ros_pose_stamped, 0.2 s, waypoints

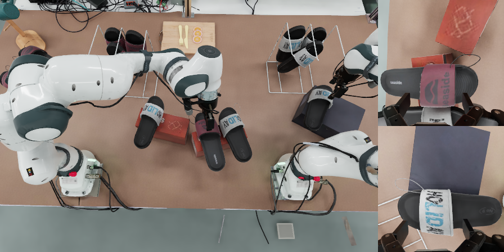R 328 -671 202, -14 5 -99, -93 34 15, 89. L 157 -88 234, -27 -5 -96, 95 16 -28, 89. Camera -167 -11 1108, 33 0 -95, 1 -100 1
right_pose: {position: {x: 0.3281, y: -0.6711, z: 0.2018}, orientation: {x: 0.571, y: -0.818, z: -0.061, w: 0.045}}
right_gripper: {position: 0.0895}
left_pose: {position: {x: 0.1566, y: -0.0883, z: 0.2340}, orientation: {x: -0.641, y: -0.755, z: 0.108, w: 0.088}}
left_gripper: {position: 0.0891}

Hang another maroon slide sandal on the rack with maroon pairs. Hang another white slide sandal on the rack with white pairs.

right_pose: {position: {x: 0.3286, y: -0.6731, z: 0.1847}, orientation: {x: 0.567, y: -0.821, z: -0.057, w: 0.043}}
right_gripper: {position: 0.0896}
left_pose: {position: {x: 0.1529, y: -0.0898, z: 0.2175}, orientation: {x: -0.646, y: -0.750, z: 0.108, w: 0.089}}
left_gripper: {position: 0.0896}
